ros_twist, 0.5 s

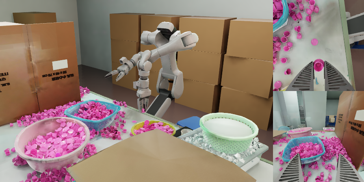R 365 -262 260, 95 -1 -32, -1 -100 -1, 119. L 424 131 116, 0 -3 -100, -99 15 0, 33. Camera 1677 1212 867, -69 -63 -34, -67 74 0

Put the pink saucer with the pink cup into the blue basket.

right_twist: {linear: {x: 0.000, y: 0.000, z: 0.000}, angular: {x: 0.00, y: 0.00, z: 0.00}}
right_gripper: {position: 0.119}
left_twist: {linear: {x: 0.157, y: -0.172, z: 0.099}, angular: {x: -0.09, y: -0.18, z: -0.02}}
left_gripper: {position: 0.025}
